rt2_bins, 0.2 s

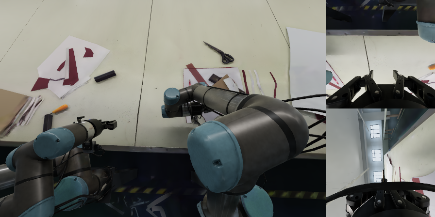R 414 -305 162, 11 -99 5, 7 -4 -100, 5. L 299 285 185, 47 0 -88, 0 100 0, 68. Camera 122 -10 794, 39 3 -92, 4 -100 -1

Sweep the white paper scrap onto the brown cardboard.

0 157 96 127 128 128 103 255 128 128 128 128 128 128 59
